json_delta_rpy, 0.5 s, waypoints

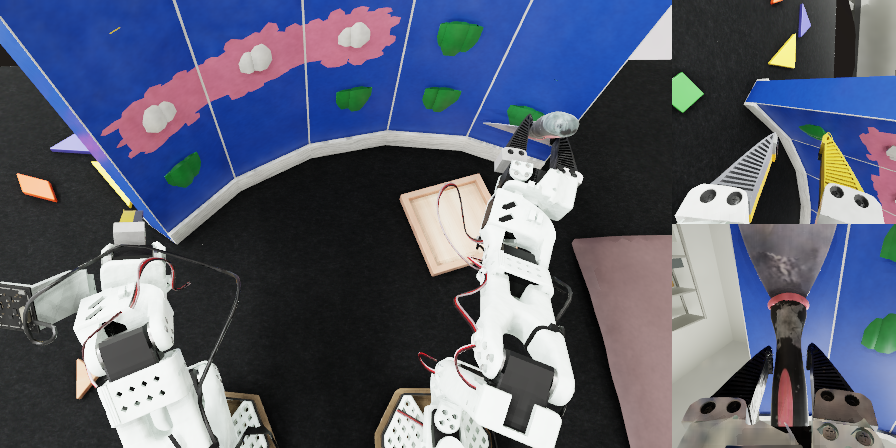R 275 -221 186, 92 -38 2, 38 92 0, 21. L 166 181 164, 73 30 -62, 67 -10 74, 28. Camera -12 3 573, 42 -3 -91, -1 -100 2

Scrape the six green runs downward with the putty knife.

{"right": {"position": {"x": -14.3, "y": 13.8, "z": -20.7}, "rotation": {"roll": 0.8, "pitch": 2.0, "yaw": 0.0}, "grip": 0.00}, "left": {"position": {"x": 0.1, "y": 0.0, "z": 0.2}, "grip": 0.25}}
